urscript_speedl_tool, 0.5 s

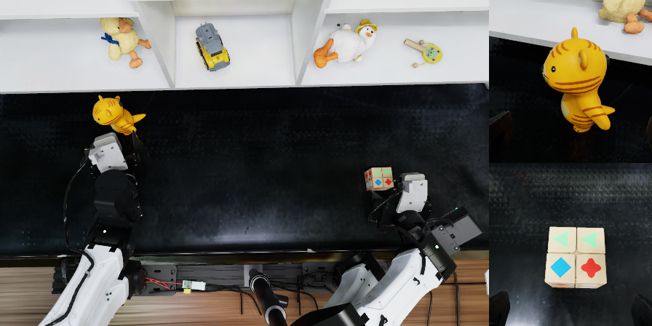R 344 802 131, -3 71 71, 100 0 4, 77. L -280 752 240, -30 30 91, 95 1 31, 88. Camera 880, 1 97 25, 100 -1 0

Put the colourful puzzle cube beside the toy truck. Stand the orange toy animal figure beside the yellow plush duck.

speedl(in_tool([-0.009, 0.014, 0.119, -0.04, 0.00, 0.03]), a=5) # right
rq_move(38) # right
speedl(in_tool([0.008, -0.010, 0.148, -0.01, 0.02, -0.01]), a=5) # left
rq_move(9) # left
